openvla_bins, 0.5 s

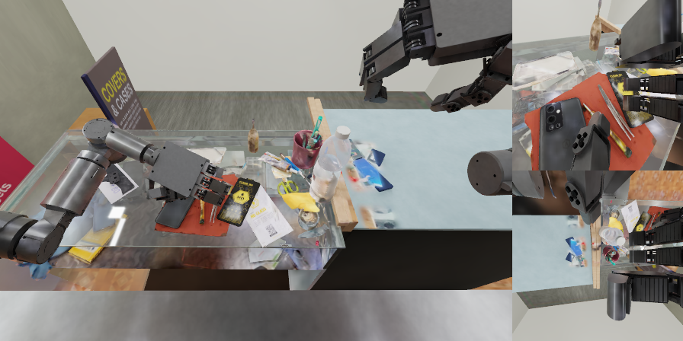R 253 -128 360, 17 46 87, 78 48 -40, 61, tips -59 -56 143, -75 -126 141, -52 -147 140, -6 -90 64. L -135 55 600, 3 34 94, 100 -1 -3, 35, tips -57 86 125, -61 126 120, -38 151 126, -11 105 32. Base. Head 0 50. Camera 557, 0 -64 -77

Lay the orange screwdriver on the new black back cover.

128 128 128 128 128 128 129 128 128 128 128 128 128 128 128 128 128 128 128 184 139 98 156 59 82 225 126 106 142 111 164 136 109 166 129 128 128 128 128 128 128 128 128
